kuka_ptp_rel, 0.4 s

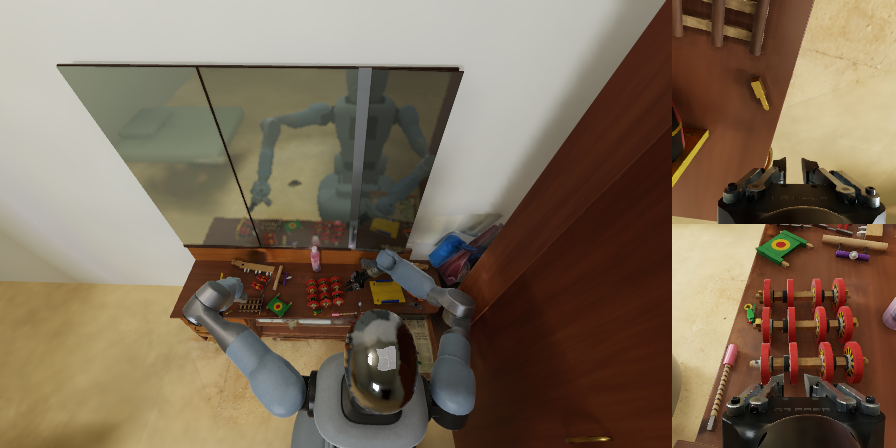R joints 7 66 -52 62 26 -14 -60, 533 47 87, -10 61 -79, 99 16 0, 23. L joints -41 -37 135 -66 -28 25 42, 371 704 33, -15 53 -84, -97 -26 2, 17. Camera -124 76 1340, 66 2 -75, 3 -100 0

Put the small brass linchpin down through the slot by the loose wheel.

R: GRIP(21.9)
L: PTP_REL {A1 6.61, A2 -8.94, A3 -6.76, A4 9.45, A5 -9.80, A6 8.11, A7 8.59}
L: GRIP(17.6)
